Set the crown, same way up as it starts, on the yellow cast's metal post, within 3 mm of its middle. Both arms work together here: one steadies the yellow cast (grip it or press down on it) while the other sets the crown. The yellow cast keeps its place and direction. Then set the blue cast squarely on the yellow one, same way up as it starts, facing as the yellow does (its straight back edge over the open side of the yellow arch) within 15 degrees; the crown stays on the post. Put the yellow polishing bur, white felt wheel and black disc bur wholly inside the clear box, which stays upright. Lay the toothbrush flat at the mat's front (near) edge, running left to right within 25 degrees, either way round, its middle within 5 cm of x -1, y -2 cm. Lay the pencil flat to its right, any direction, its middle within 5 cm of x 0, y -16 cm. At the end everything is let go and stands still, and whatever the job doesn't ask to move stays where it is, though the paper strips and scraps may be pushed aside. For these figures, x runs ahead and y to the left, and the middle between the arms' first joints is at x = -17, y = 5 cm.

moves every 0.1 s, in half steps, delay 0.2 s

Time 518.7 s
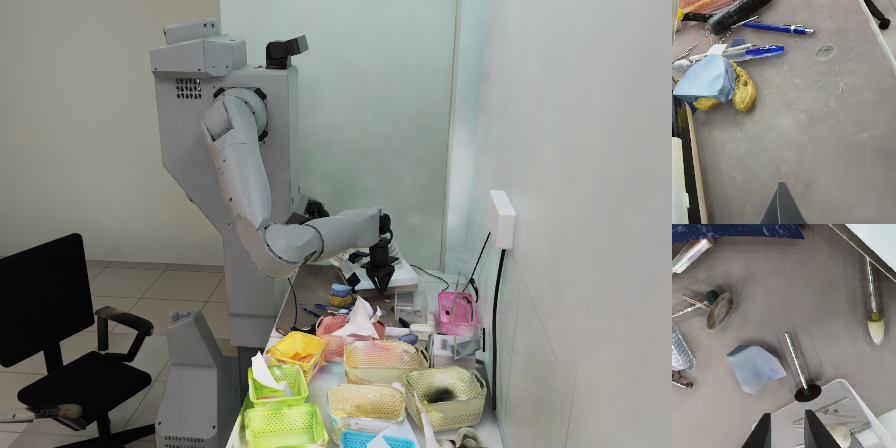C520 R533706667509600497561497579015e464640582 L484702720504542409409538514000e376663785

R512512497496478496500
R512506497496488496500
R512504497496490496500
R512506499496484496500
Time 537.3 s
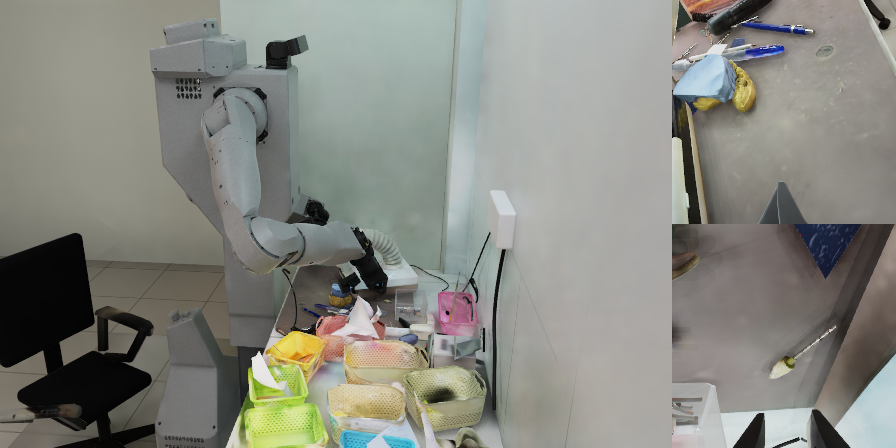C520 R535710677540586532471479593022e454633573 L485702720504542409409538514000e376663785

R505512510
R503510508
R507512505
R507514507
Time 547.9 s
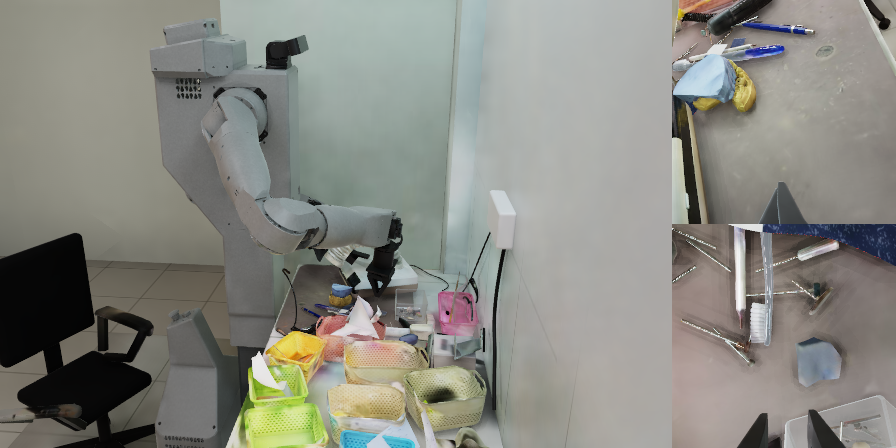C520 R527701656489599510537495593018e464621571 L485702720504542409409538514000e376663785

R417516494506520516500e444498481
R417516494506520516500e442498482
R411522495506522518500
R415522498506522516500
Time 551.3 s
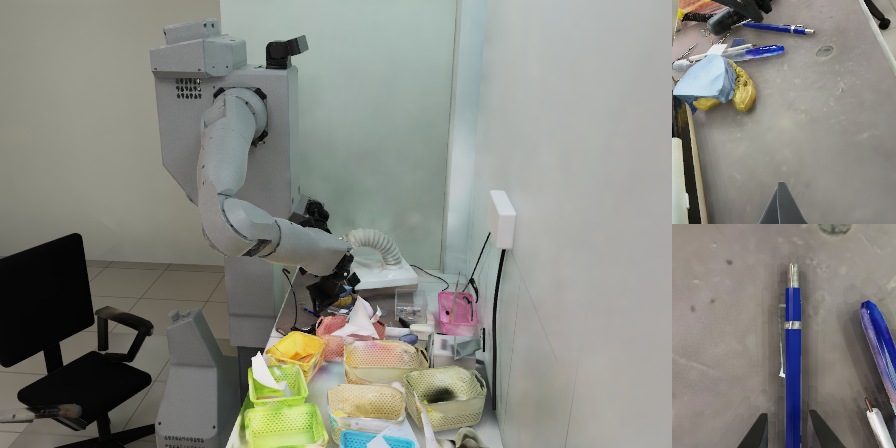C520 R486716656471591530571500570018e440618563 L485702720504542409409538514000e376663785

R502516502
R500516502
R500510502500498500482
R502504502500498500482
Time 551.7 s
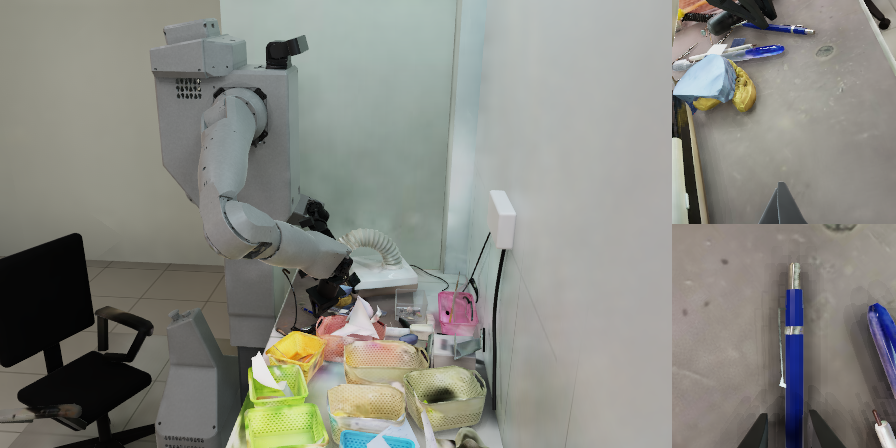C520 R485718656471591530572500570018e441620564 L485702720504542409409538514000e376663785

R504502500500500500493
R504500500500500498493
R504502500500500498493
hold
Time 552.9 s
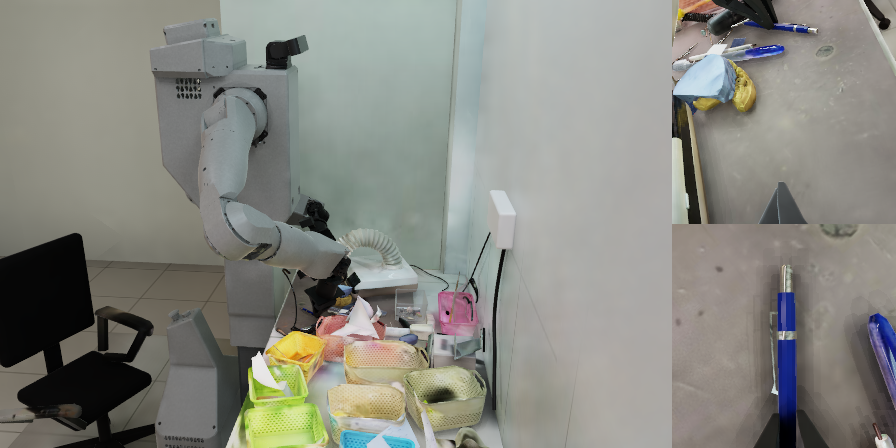C520 R484719657472592529571499571008e441621564 L485702720504542409409538514000e376663785

R490492501500466500493
R494490499500466500493
R490490499502466500493
R488494501502468500493
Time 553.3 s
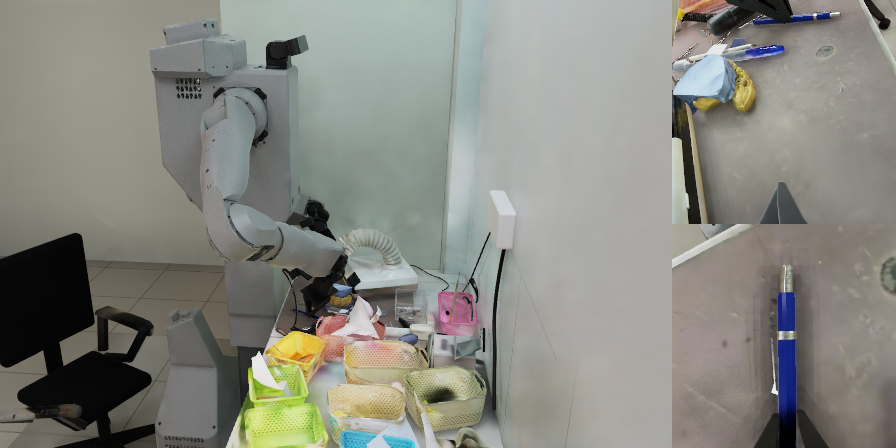C520 R479719657465591522553501585008e442622565 L485702720504542409409538514000e376663785

R486496501500472500493
R490496503500484500493
R490498505500494500493
R490502501
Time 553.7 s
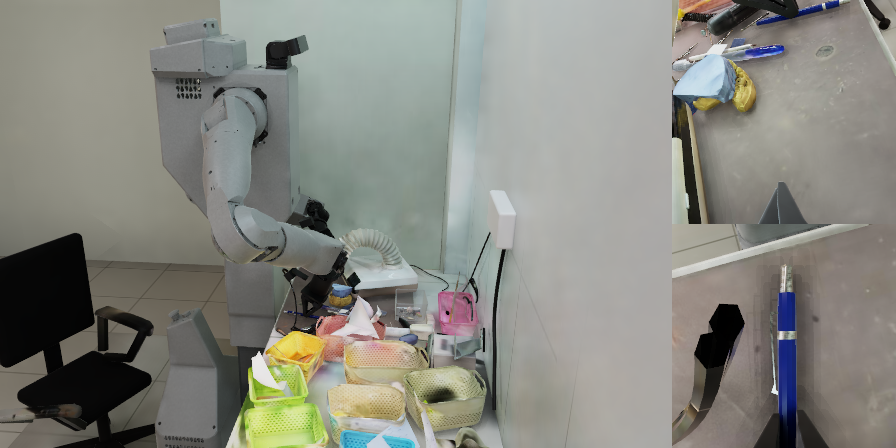C520 R476718657462591514536500593008e444623566 L485702720504542409409538514000e376663785

R486504501
R488502503
R490500503
R494498503
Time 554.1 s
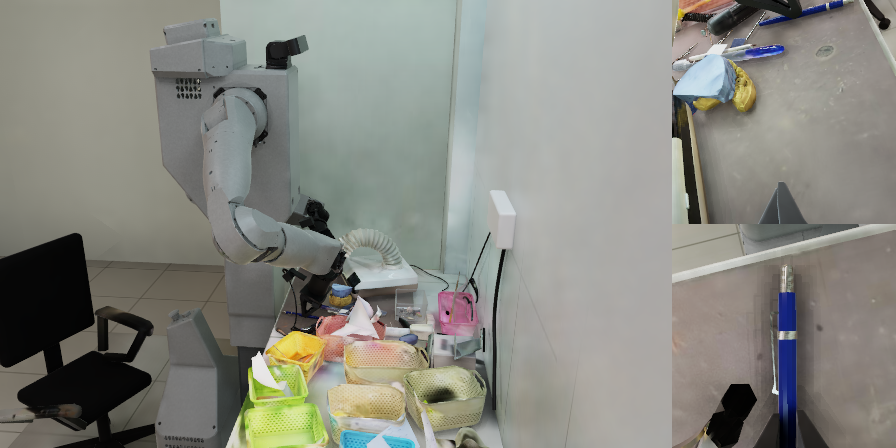C520 R475719657462591513534500594008e444623566 L485702720504542409409538514000e376663785

R494498503
R494498503
R496498502
hold
hold
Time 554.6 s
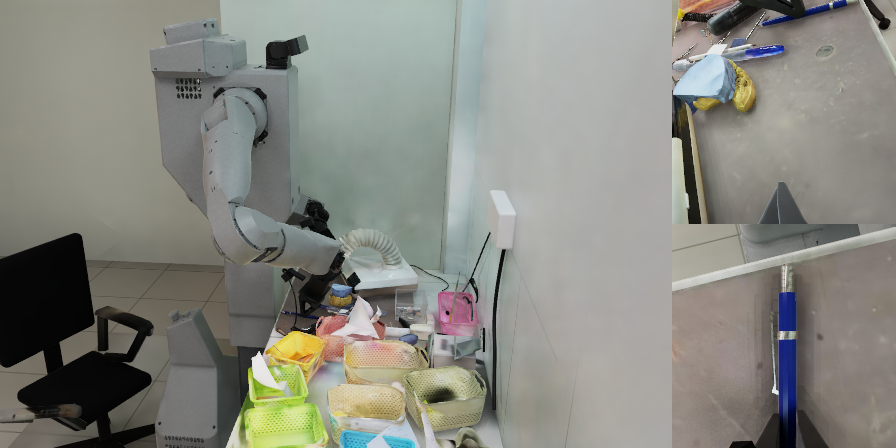C520 R475719657462591514533500594008e444624566 L485702720504542409409538514000e376663785

R500500500500500500514
R500500500500500500512
R500500500500500500510
hold
hold
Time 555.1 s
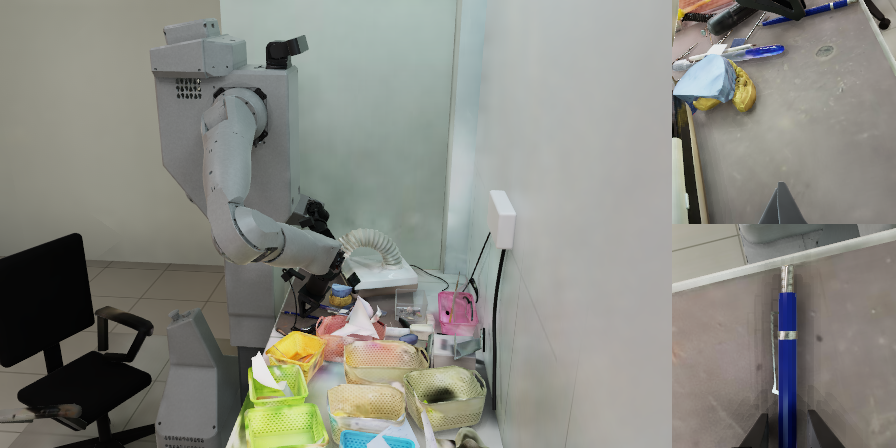C520 R475719657462591514533500594018e444624566 L485702720504542409409538514000e376663785

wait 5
R508478503502500502500
R517456504502502504500
R542460514503504506500
R570476519503506506500
R574492519503508508500
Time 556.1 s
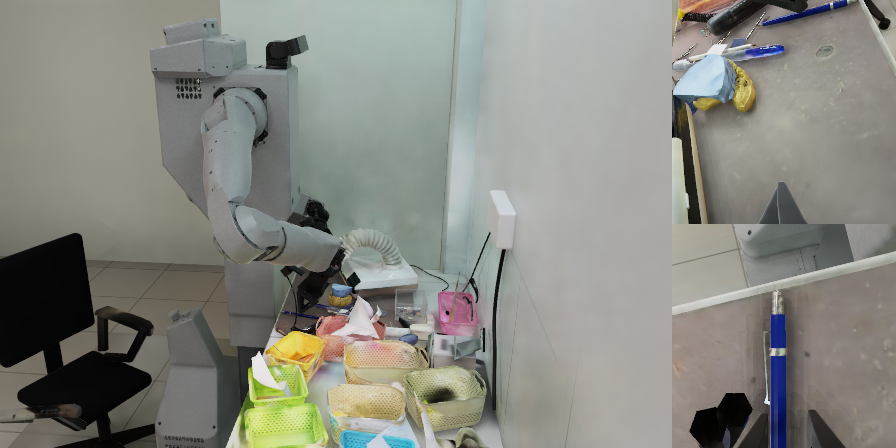C520 R474715659458589515534500594018e445624566 L485702720504542409409538514000e376663785

R550494521505504506500
R538496516502502504505
R531496513502502504505
R533496511502504504500
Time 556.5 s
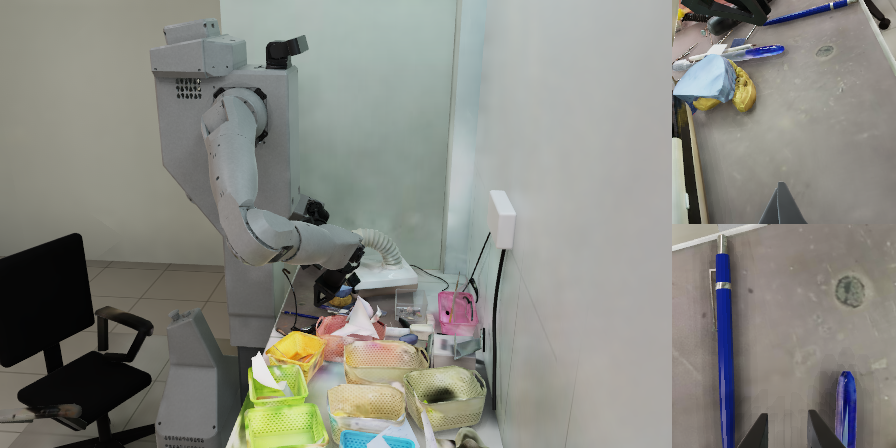C520 R485712663454587519538500593018e452626569 L485702720504542409409538514000e376663785

R533494509
R525494510502502502500
R518496504
R516498502
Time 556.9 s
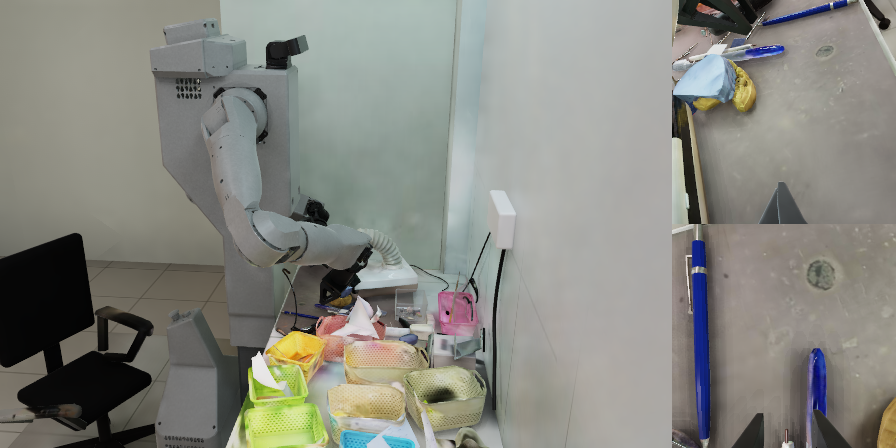C520 R489711665452585521540500592022e456628571 L485702720504542409409538514000e376663785

R518498504500502500500
R521496506
R521496506502502502500
R514496503
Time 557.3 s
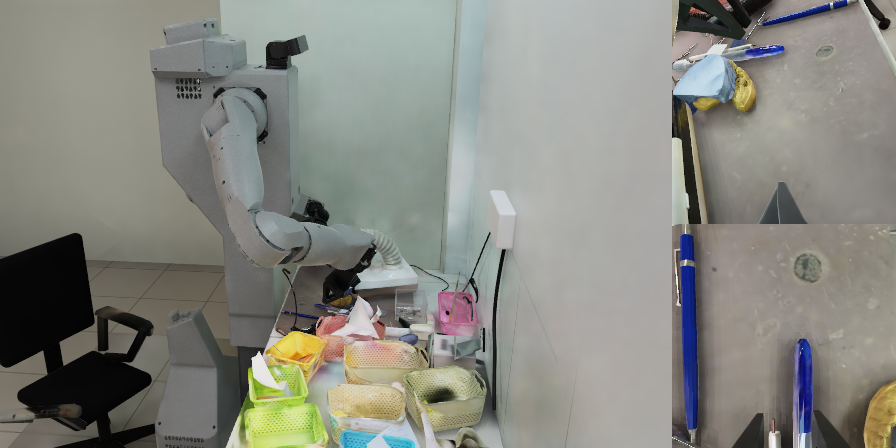C520 R491711666451585521540500592022e457629572 L485702720504542409409538514000e376663785

R510498499
R506498497
R506498497
R506498499
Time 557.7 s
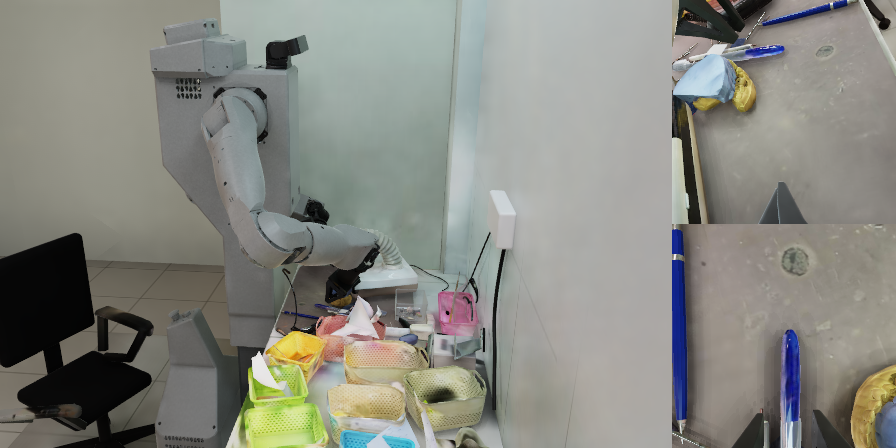C520 R493711667451584522541500591022e458629573 L485702720504542409409538514000e376663785

R504500500
hold
hold
hold
R494512505
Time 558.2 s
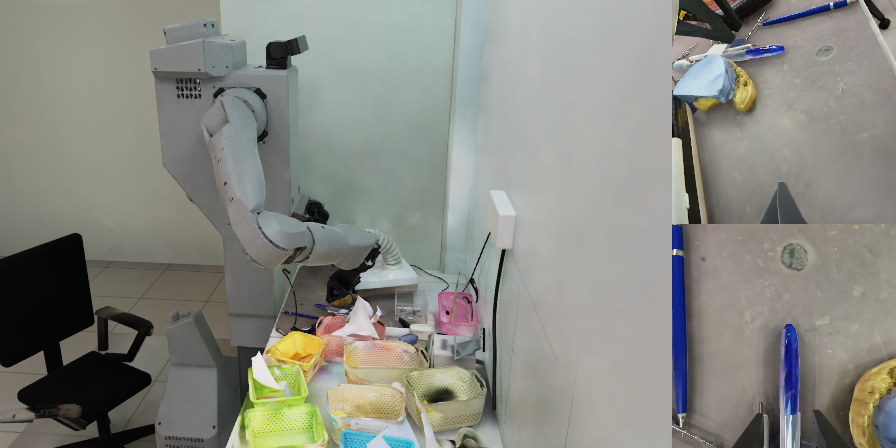C520 R494711667451584522541500591022e459630573 L485702720504542409409538514000e376663785

R491524507
R489528509
R488518505
R486516503
R490516503
R490518503
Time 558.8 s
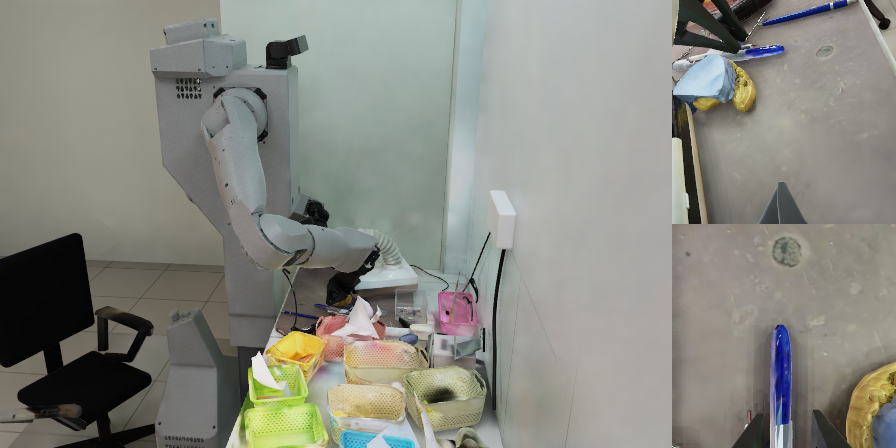C520 R494714668451584523541499591022e459631574 L485702720504542409409538514000e376663785

R490516503
R490516503
R490518501
R490516501
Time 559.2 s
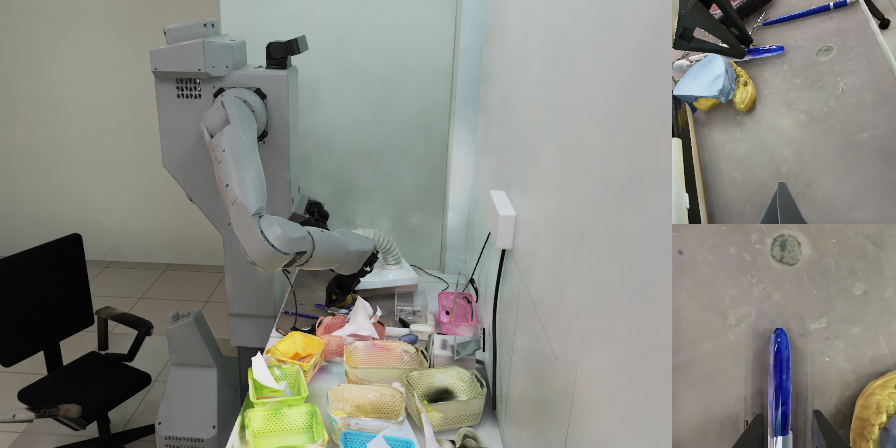C520 R493716668452584523542499591022e459632574 L485702720504542409409538514000e376663785

R490512501498500500478
R494506501498500500478
R494504503500500500490
R494504503500500500491
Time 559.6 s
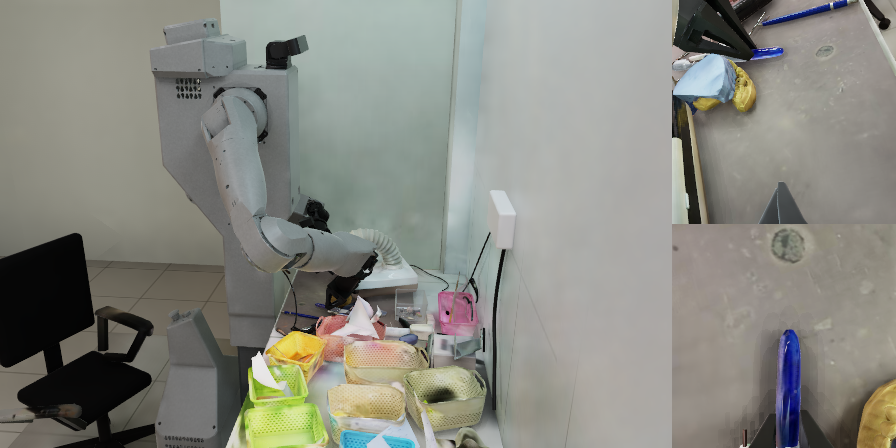C520 R493718668452585522541500591010e459633575 L485702720504542409409538514000e376663785

R494504501500500500491
R496504500
R496502500
R496502500
R496502500
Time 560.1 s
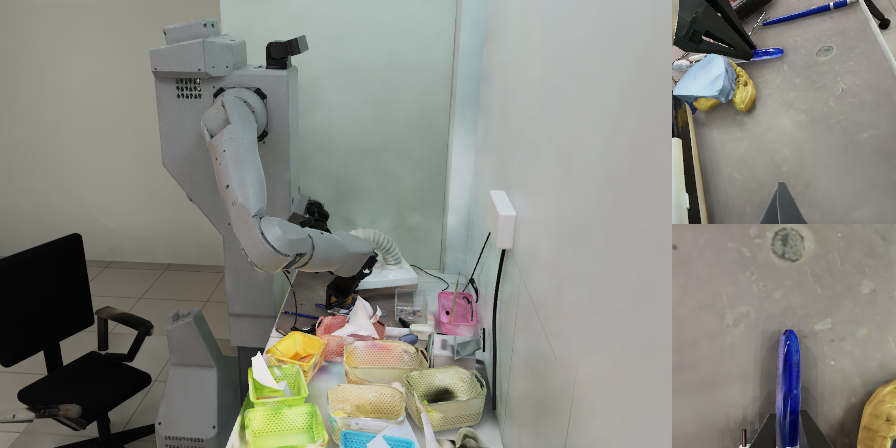C520 R493718668452585522541500591010e458633575 L485702720504542409409538514000e376663785

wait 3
R485492508
R471482513
R446484523
R438490526
R463494512
R461494514
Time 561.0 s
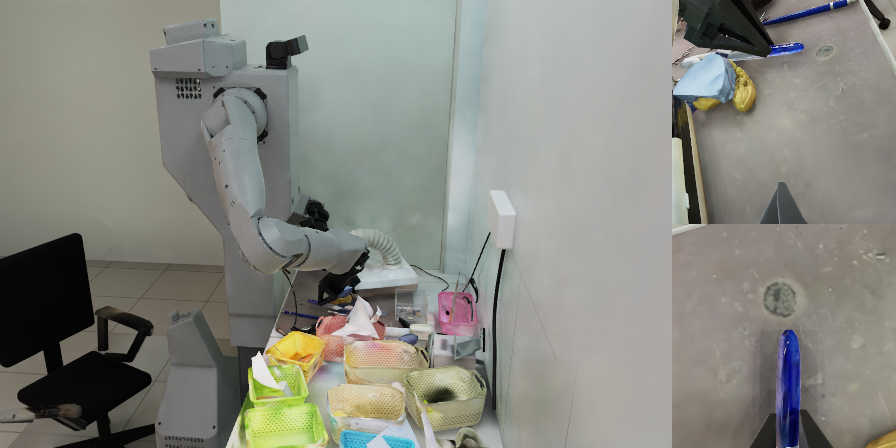C520 R485717673452585523541499591010e457633574 L485702720504542409409538514000e376663785

R454494521
R469494513
R468494521500504500491
R472494527498510498491
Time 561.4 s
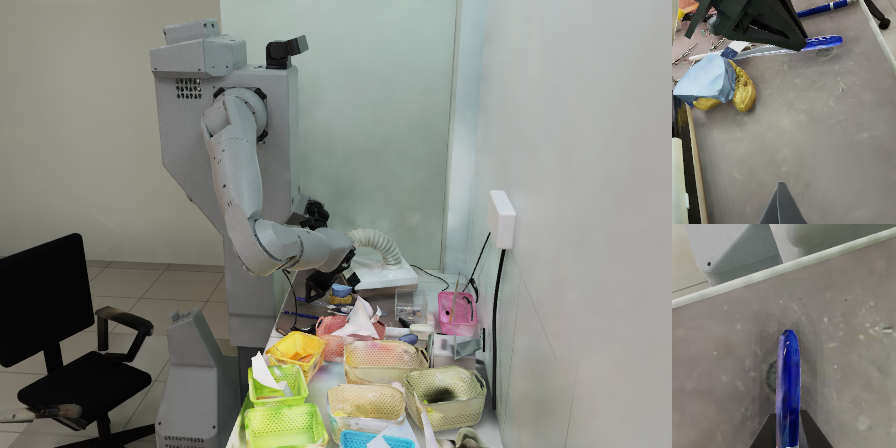C520 R475716677452585523541499591010e454634574 L485702720504542409409538514000e376663785

R479492528500522498491
R491490527502532500491e467506495
R500494518500536500491e465504493
R504496518498538500491
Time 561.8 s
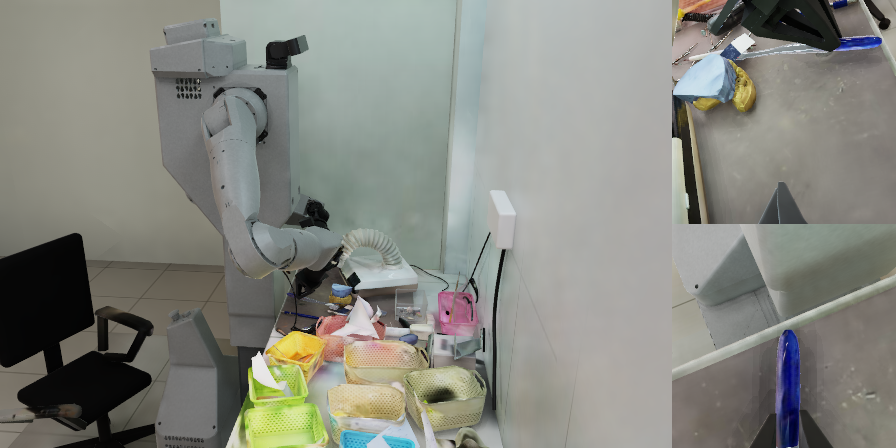C520 R469716683455585528551499586010e450636574 L485702720504542409409538514000e376663785

R502496520498536502491
R503492526500536502491
R508492523500538500491
R506492522500538500491
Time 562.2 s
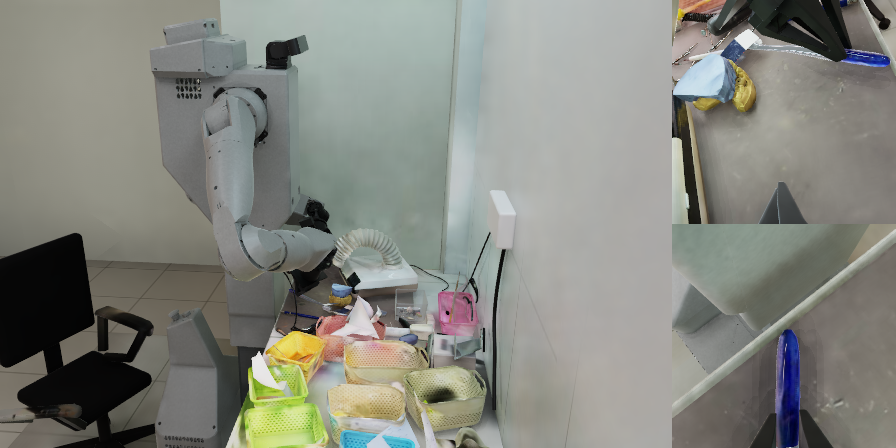C520 R469716687463585539572500569010e444637573 L485702720504542409409538514000e376663785

R502492522500536500491
R504492524500536502491
R504494524500536502491
R506494523500538500491
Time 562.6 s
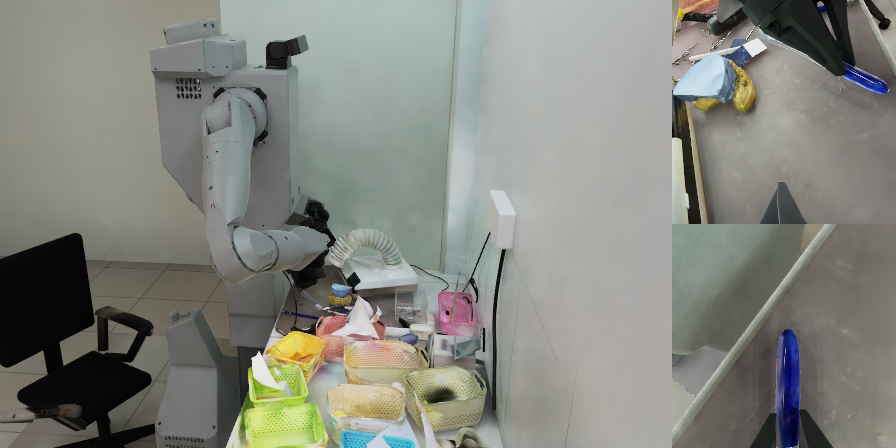C520 R470715693475585547588499547010e439637573 L485702720504542409409538514000e376663785

R503492526500536502491
R499492528500536502491e459524514
R505494528500536502491e456528518
R501492532502538502491
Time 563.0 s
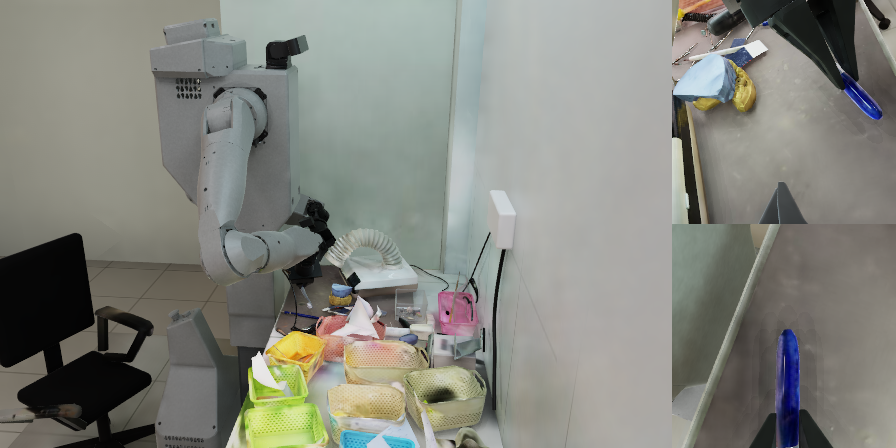C520 R472715697489585551598500522010e434640574 L485702720504542409409538514000e376663785

R490494523502522504491
R494500517502514502491
R505506512500516500491
R513504511500516500491
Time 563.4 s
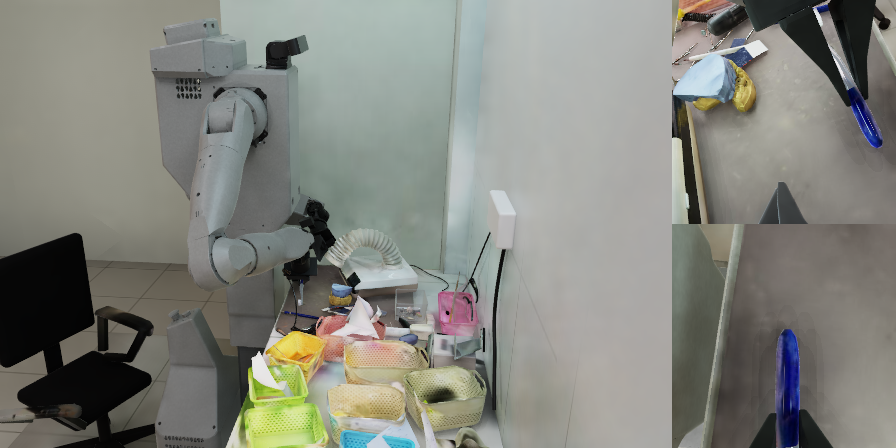C520 R471715702499585553600500501010e426644577 L485702720504542409409538514000e376663785

R499508510502508502491
R502510504
R510514497
R512512497
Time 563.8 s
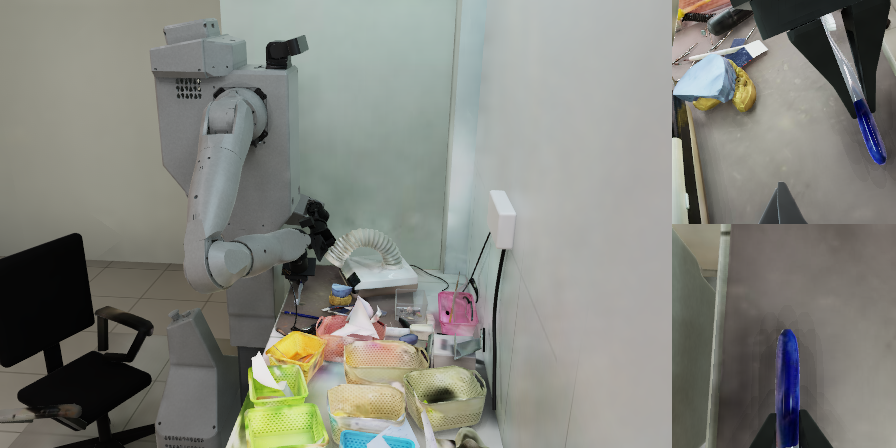C520 R471716704503585553600500493010e423646579 L485702720504542409409538514000e376663785

R510504501
R508500501
R508496499
R508496499
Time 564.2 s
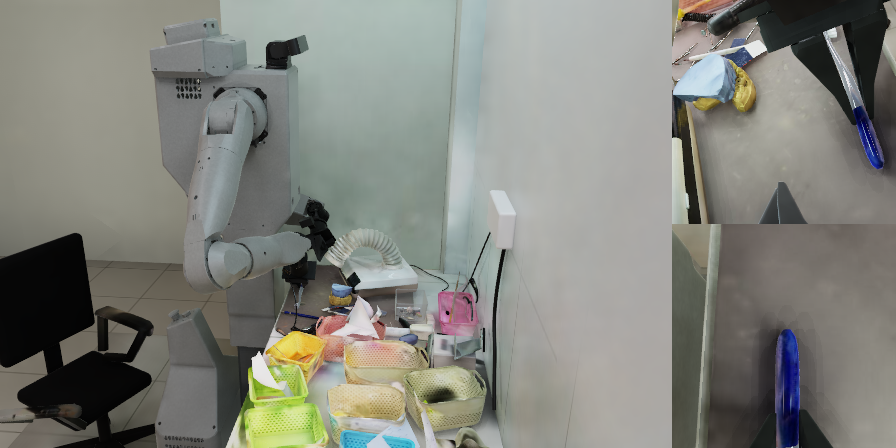C520 R471718703504585553600500493010e423647580 L485702720504542409409538514000e376663785

R510498499
R510498499
R508496499
R506498499
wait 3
R502498500500500500517
R502500500500500500517
R502500500500500500515
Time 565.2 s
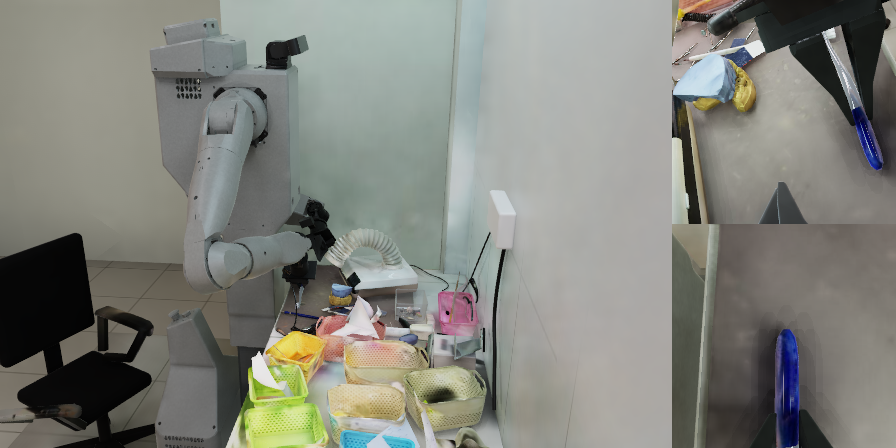C520 R472718704504585553600500493010e423647580 L485702720504542409409538514000e376663785

hold
hold
hold
hold
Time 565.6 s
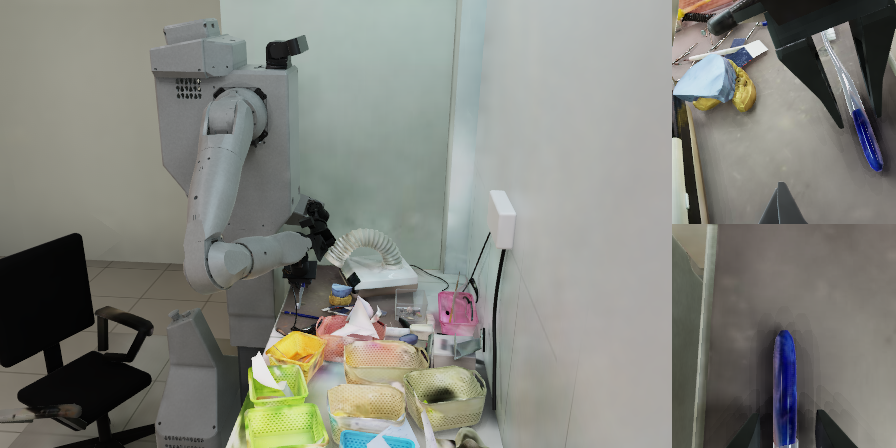C520 R472718704504585553600500493025e423647580 L485702720504542409409538514000e376663785

R500480498
R502458498
R513436489
R522428476
R527440467
R521450470
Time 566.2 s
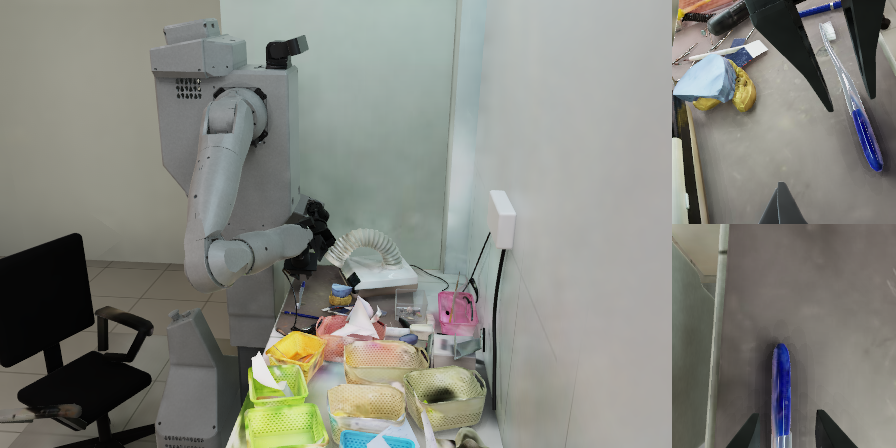C520 R473709704503584554600501493025e424645578 L485702720504542409409538514000e376663785

R510466481
R507476487
R501488492
R499496494
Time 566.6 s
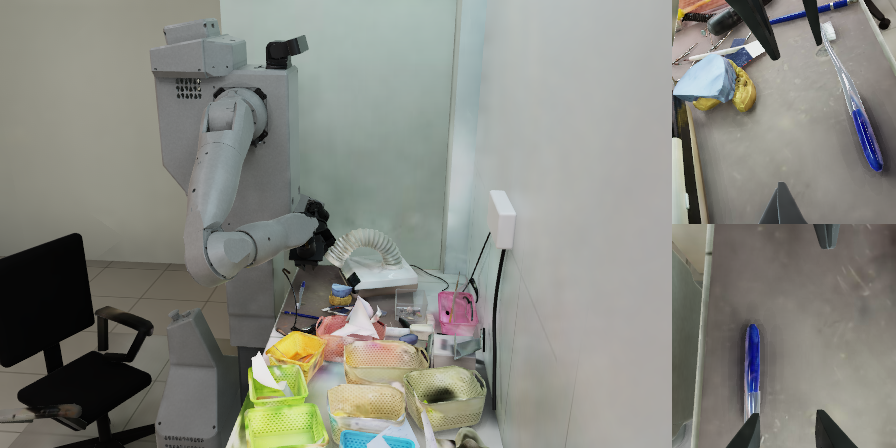C520 R478700699504584554600500493025e426640574 L485702720504542409409538514000e376663785

R498500496
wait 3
R503502474494510505500
R511506449491522507500
R519512428487530507495
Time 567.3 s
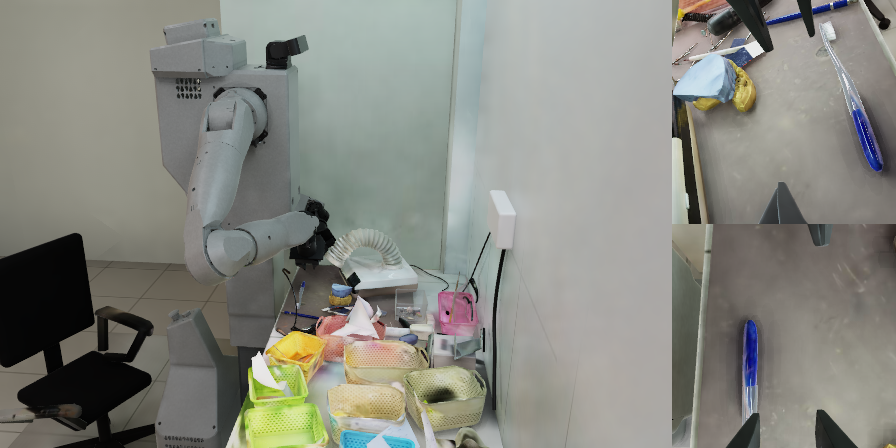C520 R478699698504584553600500492025e426638573 L485702720504542409409538514000e376663785

R509520425485530512495
R501516452489520509500
R507516453489520507500
R516518442487528509500
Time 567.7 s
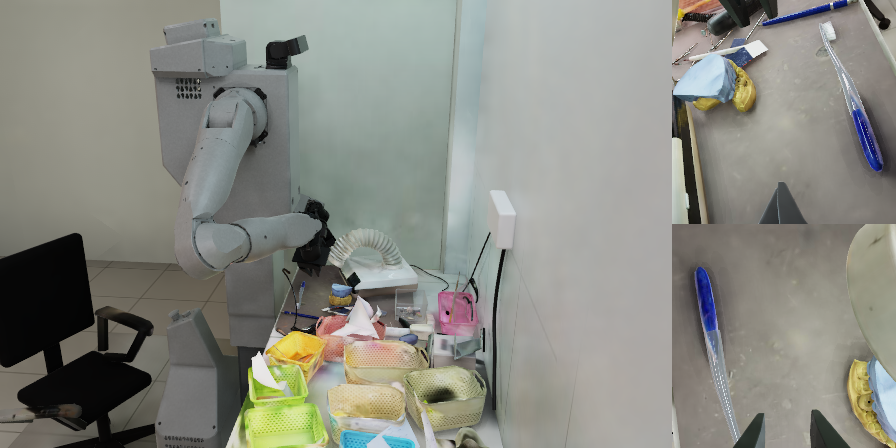C520 R483700685510589545596503473021e422633570 L485702720504542409409538514000e376663785

R512516455491522507500
R505522453491522507494
R511526445489528507494
R511518453488520505500
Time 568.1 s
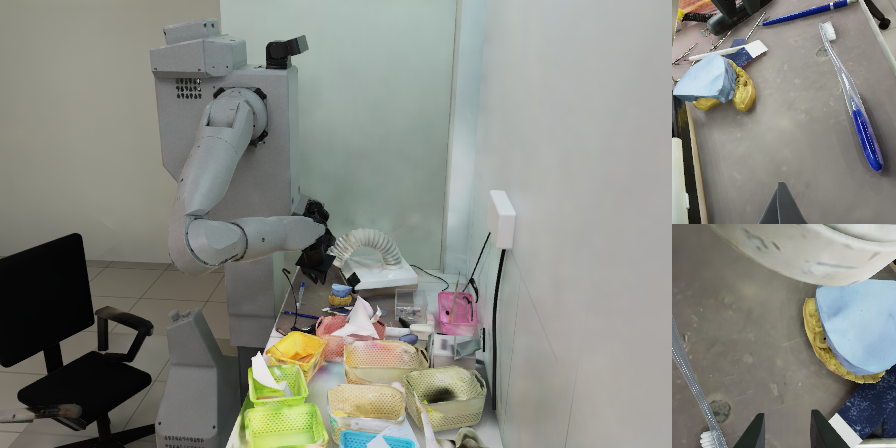C520 R487703676512592537590505457019e421630568 L485702720504542409409538514000e376663785

R531516445486520497500
R531518445488524499500
R506522457492520505500
R500524464492518505500
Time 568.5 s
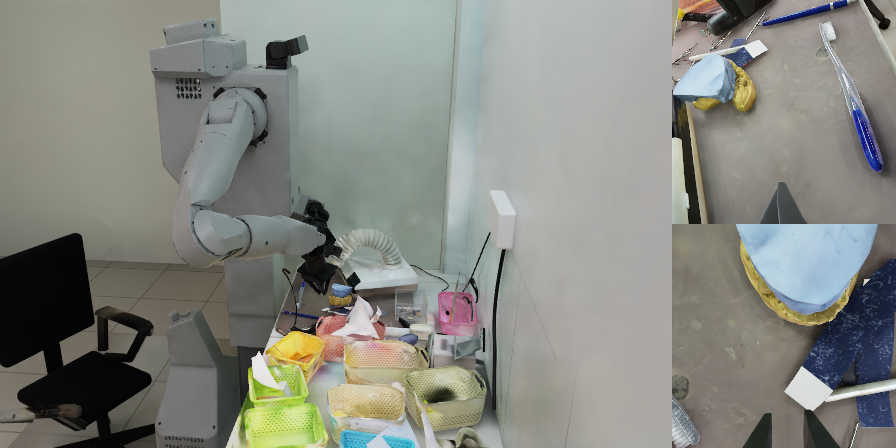C520 R490707666515595527582504442014e424625565 L485702720504542409409538514000e376663785

R501520468494516503500
R501518472494514503500
R501516474494512503500e509486493
R498514480496508502500e515484492
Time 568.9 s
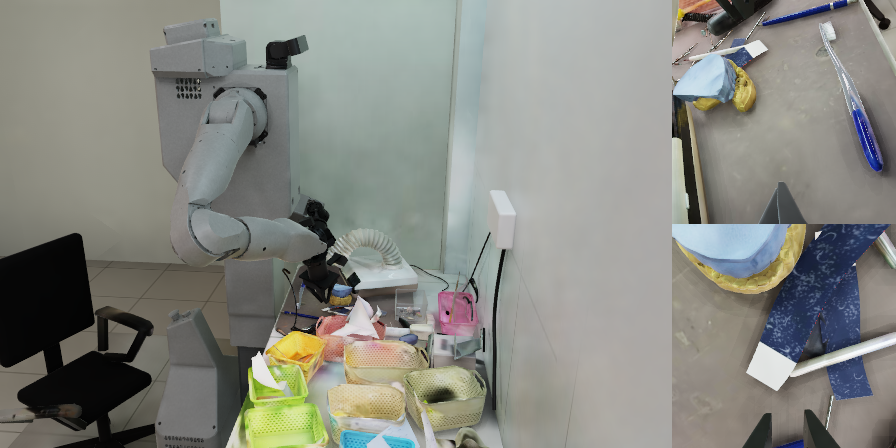C520 R491710660516596522574503432014e423624565 L485702720504542409409538514000e376663785

R505506485
R518502480496506496500
R512504483496508498500
R503508486498508502500
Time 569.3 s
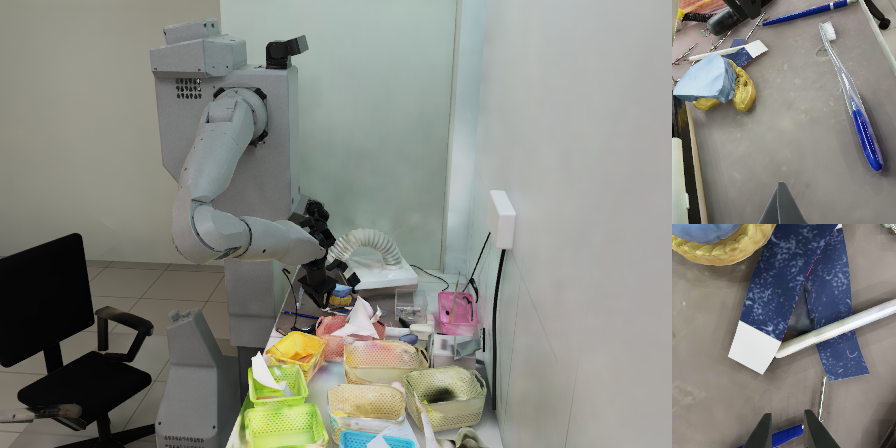C520 R491713657515597519570503429014e424622564 L485702720504542409409538514000e376663785

R499510488498506502500e514488495
R499510490e516486494
R505502491
R515496492
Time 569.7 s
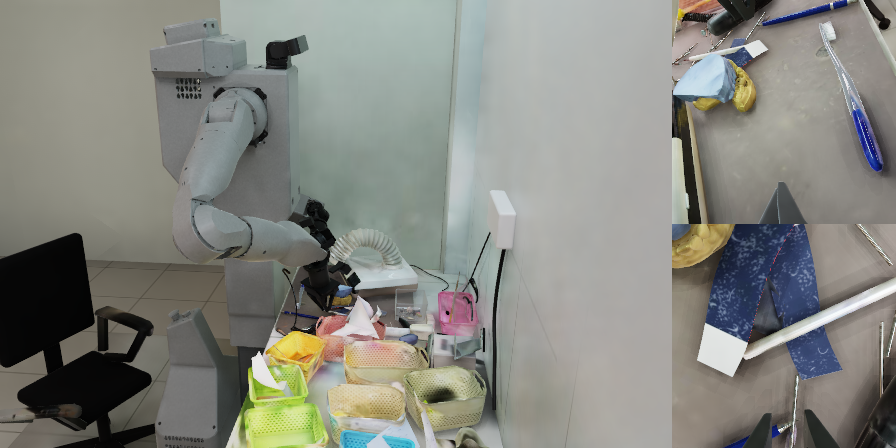C520 R491714655515597517567502426014e424621563 L485702720504542409409538514000e376663785

R510498495
hold
hold
R500508498
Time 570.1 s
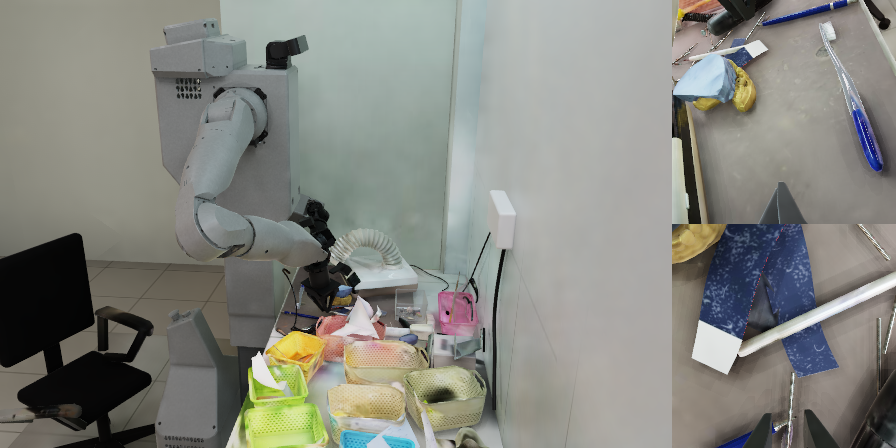C520 R492714654516597516567502425014e426620563 L485702720504542409409538514000e376663785

R502514500
R502510500
R498512502
R499514506
R499512508e518500500
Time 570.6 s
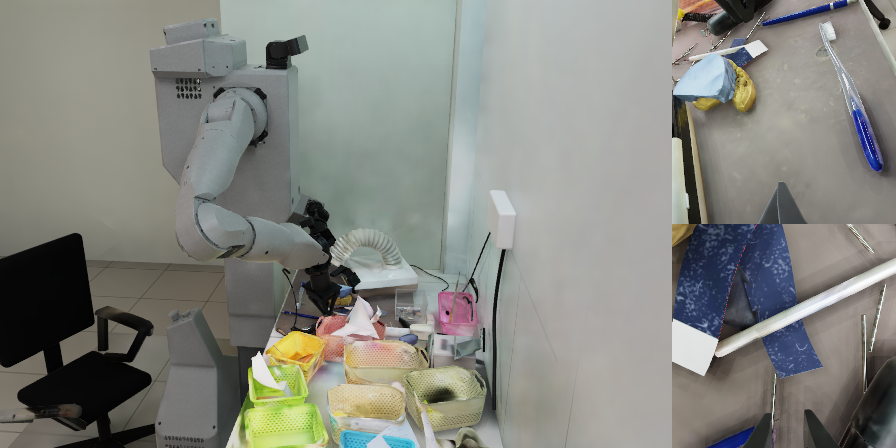C520 R493715652516598515566500425014e426620563 L485702720504542409409538514000e376663785

R499512506e520496498
R508508501
R500500500500500500500
R500500500
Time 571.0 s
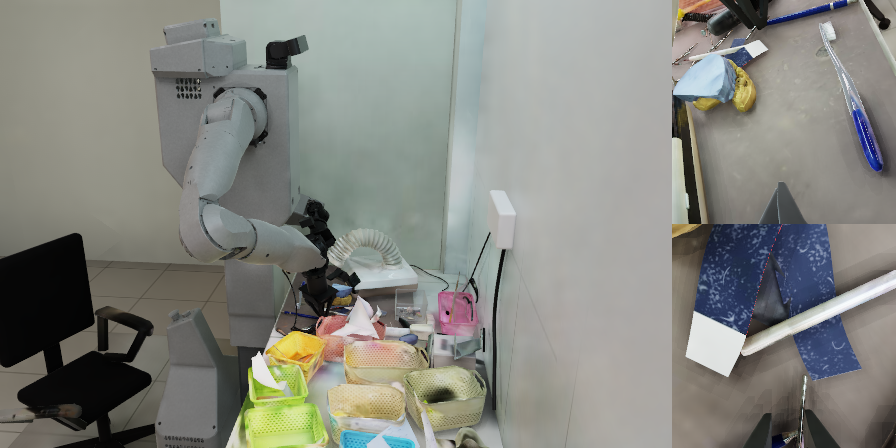C520 R490719654514598516567503426014e428621563 L485702720504542409409538514000e376663785

hold
hold
R498500504
R498500504
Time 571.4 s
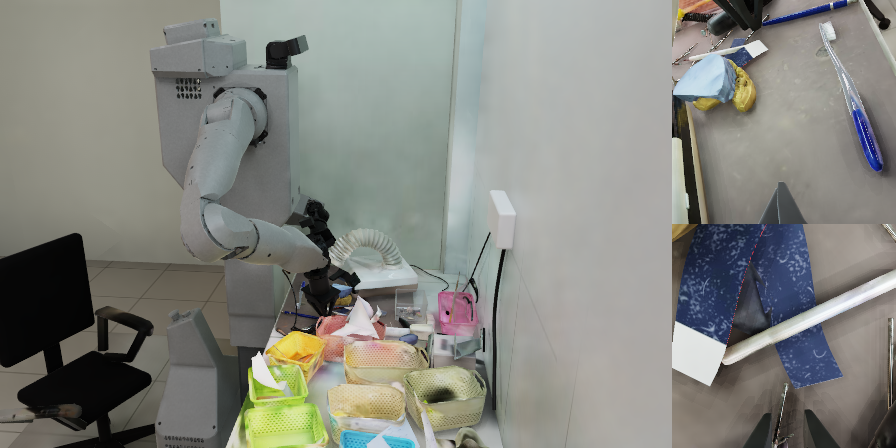C520 R492719653515598516566502425014e428620563 L485702720504542409409538514000e376663785

R498500502500500500486
R498500500500500500486
hold
hold
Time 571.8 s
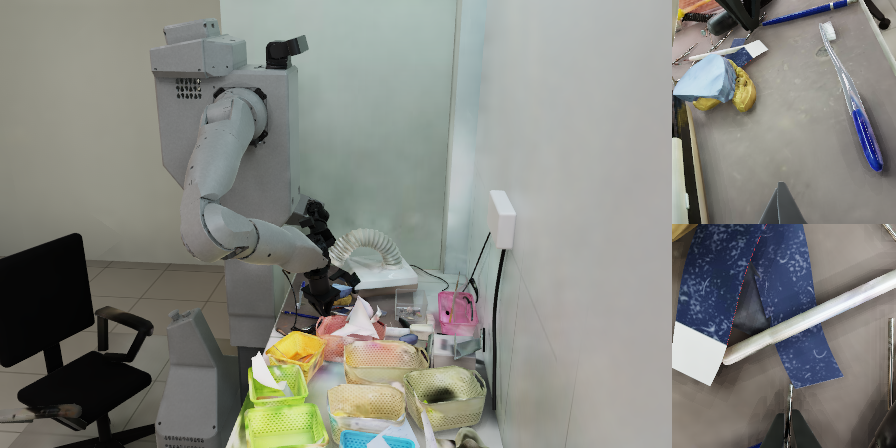C520 R492719653515598516566502425002e428620563 L485702720504542409409538514000e376663785

hold
hold
hold
hold
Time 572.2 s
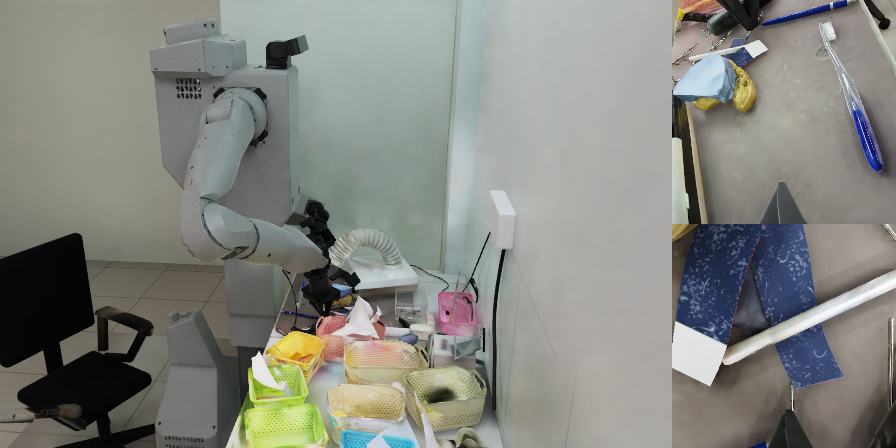C520 R492719653515598516566502425000e428620563 L485702720504542409409538514000e376663785

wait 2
R504500502500500496514
R508500503499500494513
R506502501500500496511
R502506502
R500508502
R500508502e514496499
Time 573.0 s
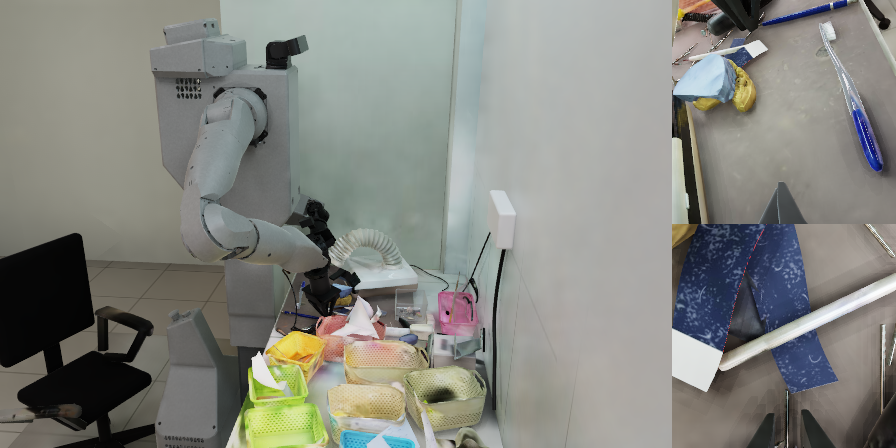C520 R493718653517597515566500425012e429621563 L485702720504542409409538514000e376663785

R498506502e514494497
R506498501
R506498497
hold
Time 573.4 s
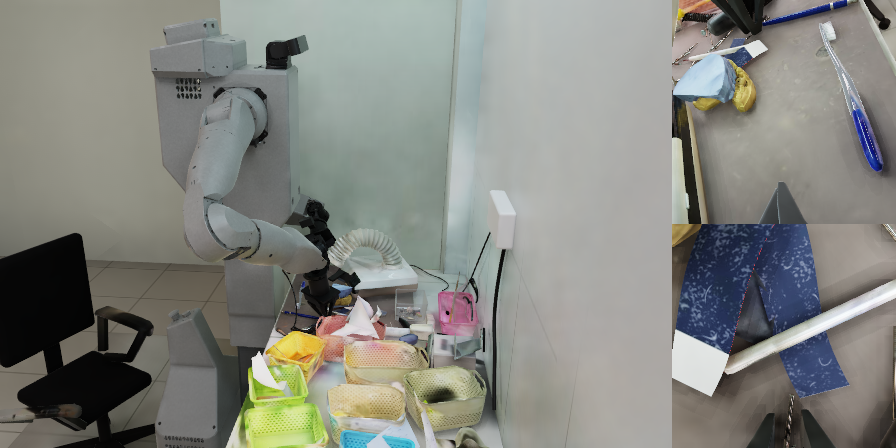C520 R493720654517597515567500426012e430620563 L485702720504542409409538514000e376663785

hold
hold
R500506502
R498510502
R500500500
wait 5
R500500500500500500488
R500500500500500500488
hold
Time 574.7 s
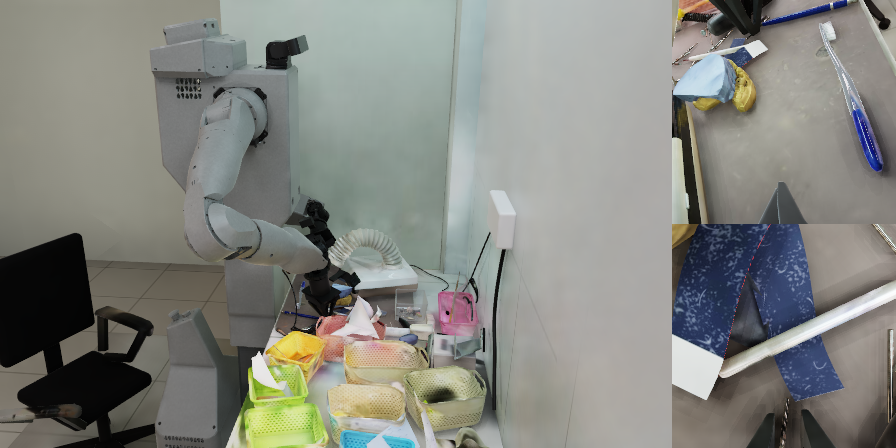C520 R493720654517597516567500425007e430620563 L485702720504542409409538514000e376663785

hold
hold
hold
hold
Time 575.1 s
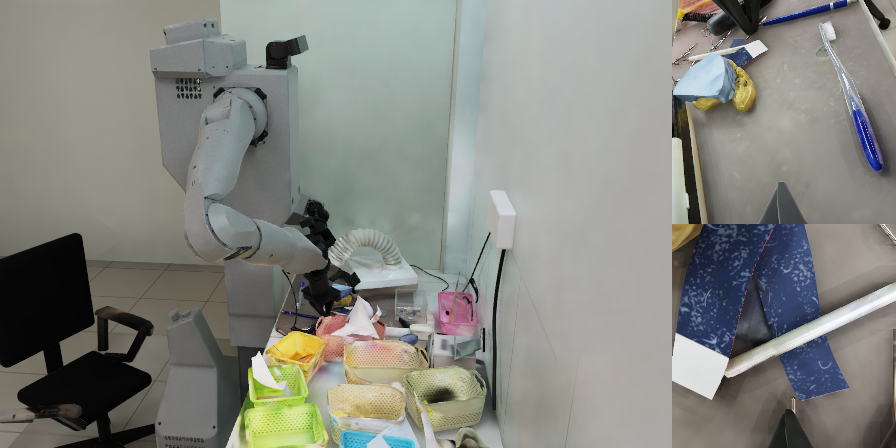C520 R493720654517597516566501425000e430620563 L485702720504542409409538514000e376663785

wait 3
R500496498
R500492498
R500490500
R500490502
R498492502
R498494502e510492497
R500496502e510492497
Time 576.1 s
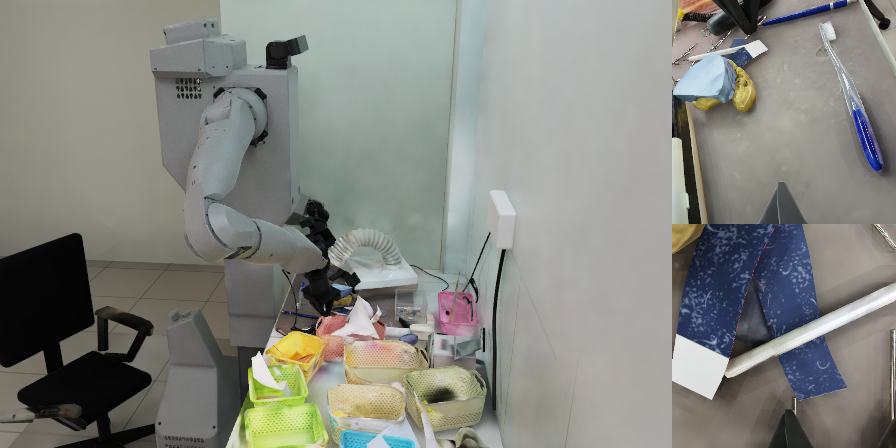C520 R493719654518597516567500425000e430620563 L485702720504542409409538514000e376663785

R504492502
R506494501
R494500501
R492502501
